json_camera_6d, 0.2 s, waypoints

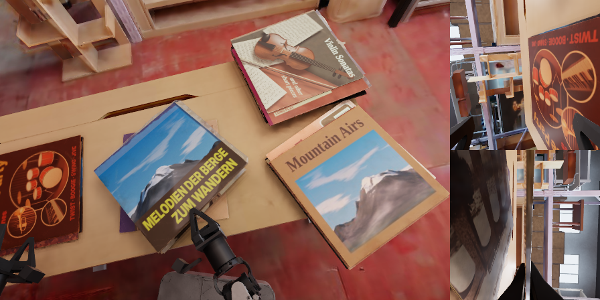R -76 156 644, -54 -71 45, -14 -45 -88, 4. L -516 211 637, 3 -79 62, 9 62 78, 90. Camera 725, -10 -38 -92
{"right": {"position": [-0.076, 0.156, 0.644], "rotation": [-0.826, 0.546, -0.140, -0.145, -0.445, -0.884], "gripper": 0.004}, "left": {"position": [-0.516, 0.211, 0.637], "rotation": [0.995, -0.032, -0.092, 0.092, 0.617, 0.782], "gripper": 0.090}}

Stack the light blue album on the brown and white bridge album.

{"right": {"position": [-0.088, 0.150, 0.645], "rotation": [-0.826, 0.546, -0.142, -0.135, -0.435, -0.890], "gripper": 0.000}, "left": {"position": [-0.516, 0.212, 0.637], "rotation": [0.995, -0.033, -0.093, 0.094, 0.616, 0.782], "gripper": 0.090}}
